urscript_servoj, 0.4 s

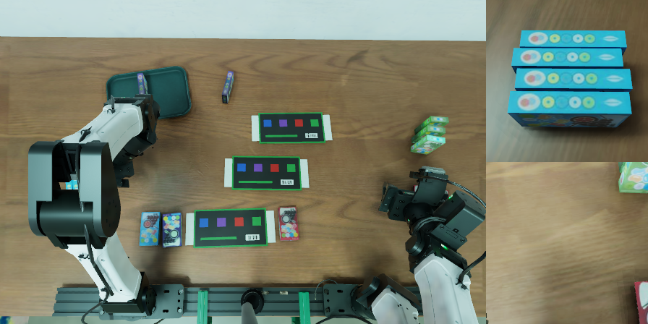R joints -35 58 15 0 -18 -19, 250 -365 80, 74 -16 -66, -17 -98 4, 81. L joints -2 117 73 -66 -47 -113, 300 373 79, -20 74 -64, 97 26 -1, 89. Camera 65 32 799, 33 -1 -94, 0 -100 1
servoj([-0.6061, 1.0113, 0.2536, 0.0013, -0.3101, -0.3305]) # right
rq_move(25) # right
servoj([-0.0283, 2.0375, 1.2806, -1.1452, -0.8137, -1.9656]) # left
rq_move(3) # left

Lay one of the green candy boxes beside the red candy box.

servoj([-0.8287, 1.3370, 0.3185, 0.3255, -0.5920, -0.4361]) # right
rq_move(24) # right
rq_move(0) # left
